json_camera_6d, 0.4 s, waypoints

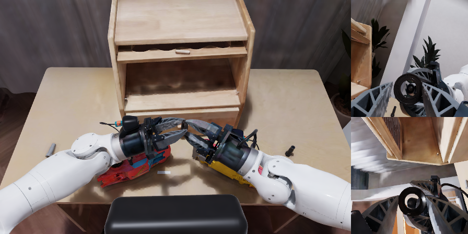R 33 33 708, -85 -51 15, -26 64 72, 37. L 15 30 712, 95 -30 -11, 10 60 -80, 37. Camera 853, 1 -58 -81
{"right": {"position": [0.033, 0.033, 0.708], "rotation": [0.466, -0.574, 0.674, -0.262, 0.637, 0.725], "gripper": 0.037}, "left": {"position": [0.015, 0.030, 0.712], "rotation": [-0.300, -0.745, -0.597, 0.098, 0.598, -0.796], "gripper": 0.037}}

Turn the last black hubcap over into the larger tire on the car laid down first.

{"right": {"position": [0.032, 0.034, 0.708], "rotation": [0.470, -0.573, 0.672, -0.262, 0.636, 0.726], "gripper": 0.056}, "left": {"position": [0.015, 0.031, 0.711], "rotation": [-0.299, -0.745, -0.597, 0.097, 0.598, -0.795], "gripper": 0.000}}
